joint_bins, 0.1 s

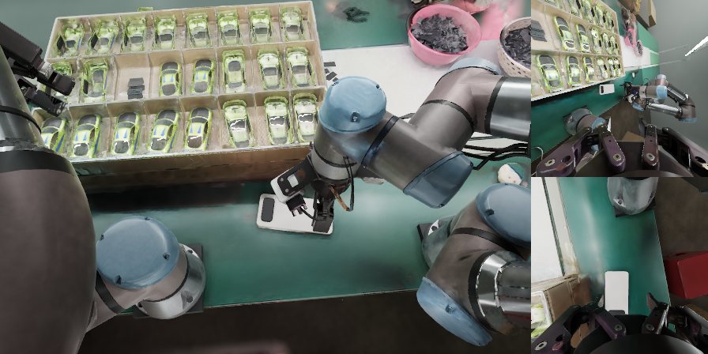R joints 136 -115 142 -118 -89 -31, 92 -9 115, 1 4 -100, -98 21 0, 87. L joints 115 -112 102 -39 -126 -123, 154 354 405, -23 -75 -62, -18 -59 79, 60. Camera -196 112 788, 47 -3 -88, -9 -100 -1

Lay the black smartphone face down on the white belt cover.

done
